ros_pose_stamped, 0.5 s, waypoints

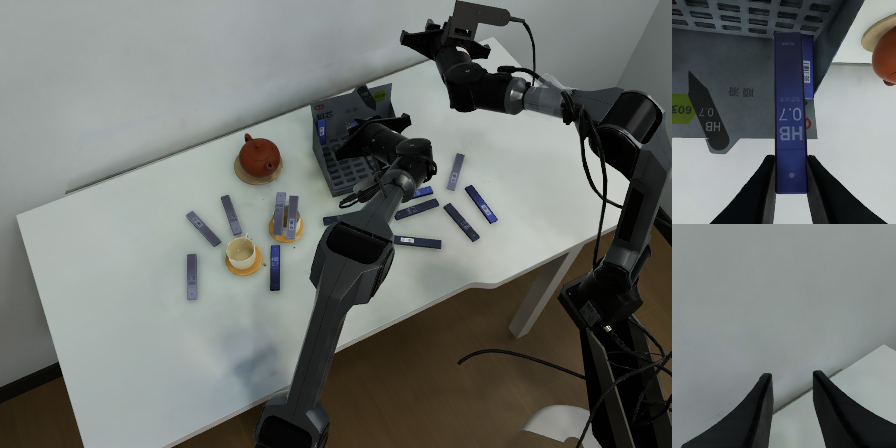R 516 -243 309, 89 -36 -27, -42 -88 -23, 26. L 477 -51 168, 88 4 -48, -6 100 -3, 17. Camera -250 365 1123, 48 -25 -84, -46 -89 0
right_pose: {position: {x: 0.5157, y: -0.2431, z: 0.3093}, orientation: {x: 0.760, y: -0.244, z: 0.601, w: 0.043}}
right_gripper: {position: 0.0261}
left_pose: {position: {x: 0.4767, y: -0.0505, z: 0.1682}, orientation: {x: -0.035, y: 0.859, z: 0.001, w: 0.510}}
left_gripper: {position: 0.0173}

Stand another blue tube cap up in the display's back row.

right_pose: {position: {x: 0.5157, y: -0.2431, z: 0.3093}, orientation: {x: 0.759, y: -0.242, z: 0.602, w: 0.042}}
right_gripper: {position: 0.0249}
left_pose: {position: {x: 0.5141, y: -0.0787, z: 0.1622}, orientation: {x: 0.106, y: 0.805, z: 0.059, w: 0.581}}
left_gripper: {position: 0.0027}
